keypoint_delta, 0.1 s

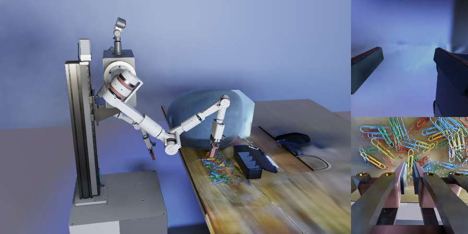R 196 837 1701, -18 98 -2, 19 1 -98, 11. L -170 1209 2398, 30 95 6, 18 0 -98, 78. Base. Camera 873, 0 34 94, 100 0 0

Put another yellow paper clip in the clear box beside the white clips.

R499502501500500504501500495 B500500500
